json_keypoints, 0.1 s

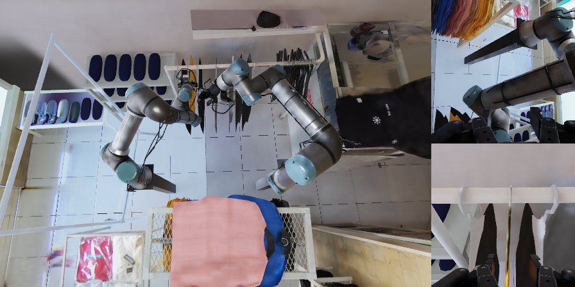R -693 -176 -40, -71 0 -71, 0 100 0, 48. L -327 -55 379, 12 -57 -81, -1 -82 57, 53. Camera 200 -12 1492, -26 1 -96, 4 100 0
{"right": {"points": [-607.5, -175.2, 44.5, -692.5, -209.5, -40.0, -692.6, -141.8, -40.3]}, "left": {"points": [-341.9, 13.6, 477.0, -327.2, -84.6, 400.3, -326.9, -24.6, 358.5]}}

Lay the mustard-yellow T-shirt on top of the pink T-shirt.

{"right": {"points": [-624.3, -176.4, 27.9, -709.3, -203.4, -56.8, -709.3, -150.0, -56.9]}, "left": {"points": [-341.9, 13.6, 476.9, -327.3, -84.3, 400.0, -327.0, -24.8, 358.5]}}
